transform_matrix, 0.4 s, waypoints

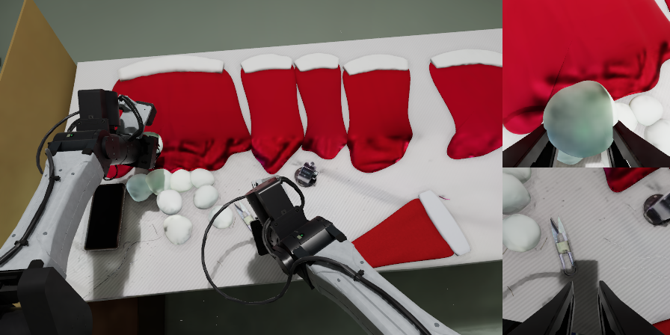R 342 -73 91, 43 8 -90, 20 -98 1, 26. L 538 189 114, 49 -16 -86, -31 -95 0, 46. Camera 151 -14 748, 45 -4 -89, -10 -99 -1
right matrix: 0.879 0.205 0.430 0.342 0.190 -0.979 0.078 -0.073 0.437 0.013 -0.900 0.091; gripper: 0.026
left matrix: 0.816 -0.315 0.485 0.538 -0.269 -0.949 -0.163 0.189 0.512 0.003 -0.859 0.114; gripper: 0.046

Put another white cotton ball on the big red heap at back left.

right matrix: 0.878 0.205 0.433 0.343 0.189 -0.979 0.080 -0.070 0.440 0.012 -0.898 0.091; gripper: 0.030
left matrix: 0.817 -0.315 0.484 0.540 -0.268 -0.949 -0.166 0.189 0.512 0.006 -0.859 0.113; gripper: 0.041
